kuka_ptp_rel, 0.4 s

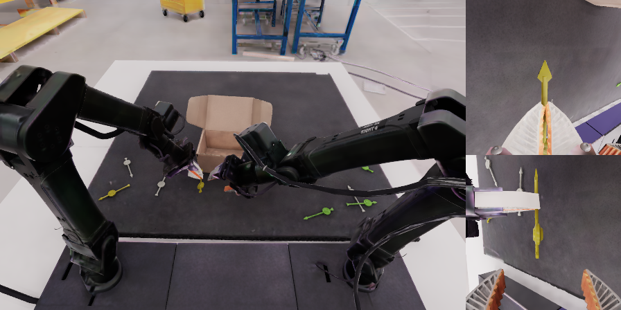R joints 59 81 35 4 -9 67, 199 32 126, 31 68 -67, -4 -69 -72, 55. L joints -17 93 47 -29 35 -30, 261 97 87, 1 -62 -78, 11 -78 62, 2. Camera -220 2 629, 72 0 -69, 0 -100 0

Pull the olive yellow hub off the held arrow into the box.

R: PTP_REL {A1 0.08, A2 0.29, A3 0.23, A4 -0.11, A5 0.14, A6 -0.10}
R: GRIP(54.2)
L: PTP_REL {A1 -0.45, A2 0.38, A3 0.11, A4 0.03, A5 1.91, A6 1.80}
L: GRIP(0.0)
